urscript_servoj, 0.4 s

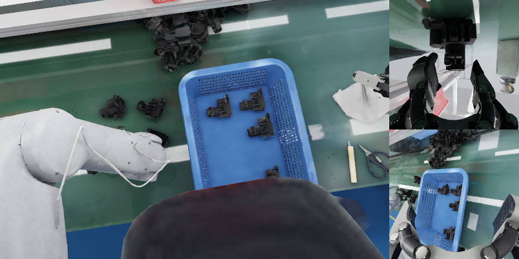R joints -88 -53 132 -118 -7 2 86, 391 -378 320, 69 49 -53, 19 -83 -52, 121. L joints -14 -91 67 -96 12 -3 -71, 345 299 70, 23 74 -63, -96 28 -2, 47. Camera 189 14 1007, 19 -3 -98, -14 -99 0
servoj([-1.5358, -0.9219, 2.3003, -2.0572, -0.1268, 0.0353, 1.4962]) # right
rq_move(0) # right
servoj([-0.2527, -1.5949, 1.1683, -1.6819, 0.2159, -0.0518, -1.2476]) # left
rq_move(157) # left

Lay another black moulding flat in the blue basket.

servoj([-0.2579, -1.6129, 1.1867, -1.6766, 0.2018, -0.0461, -1.2327]) # left
rq_move(255) # left
